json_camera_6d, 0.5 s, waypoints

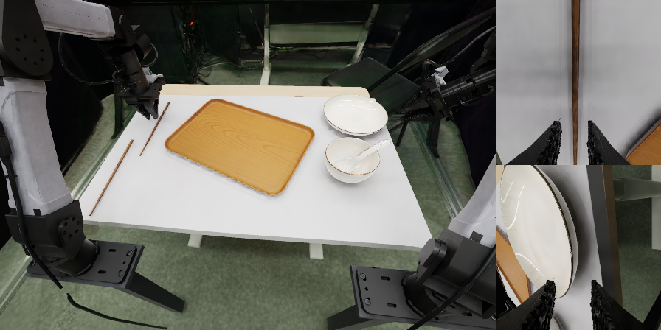R 419 -140 612, -62 27 73, 69 63 35, 29. L -291 -151 686, 5 64 77, 99 6 -11, 23. Camera 465, -6 -63 -78
{"right": {"position": [0.419, -0.140, 0.612], "rotation": [0.367, -0.727, 0.580, 0.690, 0.631, 0.355], "gripper": 0.029}, "left": {"position": [-0.291, -0.151, 0.686], "rotation": [0.119, -0.766, 0.631, 0.992, 0.059, -0.115], "gripper": 0.023}}

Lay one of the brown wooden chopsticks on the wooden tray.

{"right": {"position": [0.419, -0.140, 0.612], "rotation": [0.367, -0.727, 0.580, 0.690, 0.631, 0.355], "gripper": 0.029}, "left": {"position": [-0.291, -0.131, 0.710], "rotation": [0.099, -0.770, 0.631, 0.994, 0.043, -0.103], "gripper": 0.018}}
